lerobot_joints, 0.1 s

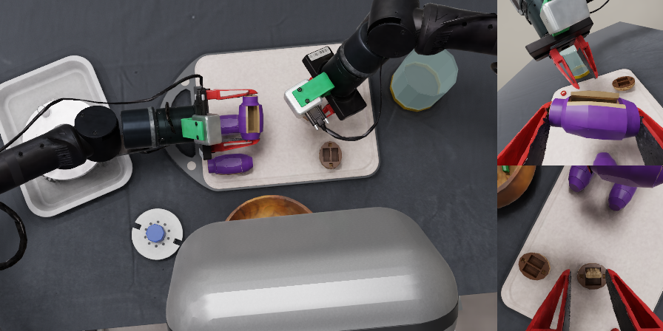R joints 24 148 -79 1 -66 -50, 400 -98 83, -18 40 -90, 90 43 0, 33. L joints -4 144 -84 -74 24 137, 390 9 101, 3 -99 -16, -93 4 -38, 68. Camera 154 39 1038, 17 -2 -99, -12 -99 0
{"right_j1.pos": 23.6, "right_j2.pos": 148.3, "right_j3.pos": -78.8, "right_j4.pos": 1.3, "right_j5.pos": -66.1, "right_j6.pos": -49.6, "right_grip.pos": 36, "left_j1.pos": -4.5, "left_j2.pos": 144.5, "left_j3.pos": -84.5, "left_j4.pos": -74.3, "left_j5.pos": 23.7, "left_j6.pos": 136.6, "left_grip.pos": 75}

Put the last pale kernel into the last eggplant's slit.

{"right_j1.pos": 23.3, "right_j2.pos": 149.8, "right_j3.pos": -82.9, "right_j4.pos": 2.0, "right_j5.pos": -66.7, "right_j6.pos": -53.2, "right_grip.pos": 36, "left_j1.pos": -4.9, "left_j2.pos": 144.6, "left_j3.pos": -84.0, "left_j4.pos": -77.8, "left_j5.pos": 23.5, "left_j6.pos": 138.7, "left_grip.pos": 29}
